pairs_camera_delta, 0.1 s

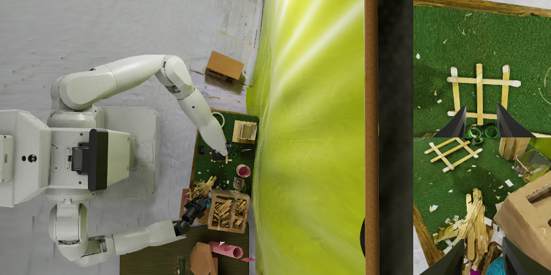R -18 309 1909, 49 -59 65, 77 64 0, 37. L 48 72 1919, -14 10 99, 0 -100 10, 31. Base. Camera 1999, 1 -2 -100

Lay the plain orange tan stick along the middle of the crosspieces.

R: position x=+0 y=+0 z=+0 grip=+1 | L: position x=+14 y=-17 z=-31 rotation rx=+1.7 ry=+3.0 rz=-0.9 grip=+13 | base forward=+0 left=+0 turn_left=+0.0
